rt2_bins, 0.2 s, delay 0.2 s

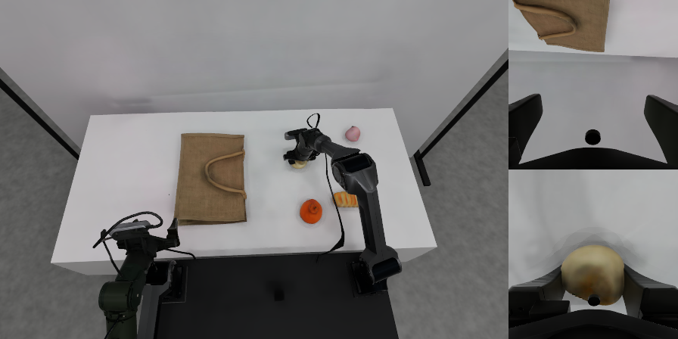R 463 -146 21, 17 6 -98, -20 98 2, 57. L 112 303 313, 85 -3 -52, 0 100 -5, 99. Camera -144 33 1092, 47 0 -88, -2 -100 -1

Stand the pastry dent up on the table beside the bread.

0 120 112 139 128 127 115 214 155 124 133 128 139 124 25
